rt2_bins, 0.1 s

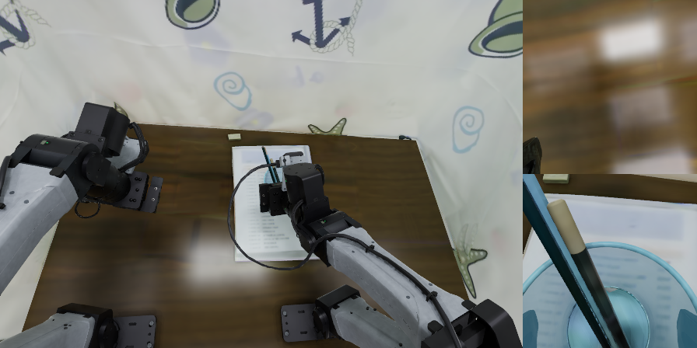R 297 -147 83, 72 11 -69, 14 -99 -1, 87. L 253 177 138, 24 -5 -97, -18 -98 0, 97. Camera -3 -5 706, 47 -14 -87, -7 -99 12

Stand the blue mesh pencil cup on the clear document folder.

0 126 127 126 128 129 128 0 128 128 128 128 128 128 0
